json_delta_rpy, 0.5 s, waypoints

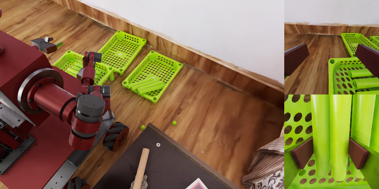R 415 143 91, 0 28 -96, 100 8 2, 56. L 475 429 271, 94 1 -33, 2 -100 1, 92. Camera -158 -702 1229, 48 30 -82, 53 -85 0

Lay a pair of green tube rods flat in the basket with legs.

{"right": {"position": {"x": 0.0, "y": 0.2, "z": -0.2}, "rotation": {"roll": -0.1, "pitch": 0.0, "yaw": -0.1}, "grip": 0.75}, "left": {"position": {"x": 0.0, "y": -0.2, "z": -0.9}, "rotation": {"roll": 0.0, "pitch": 0.1, "yaw": 0.0}}}
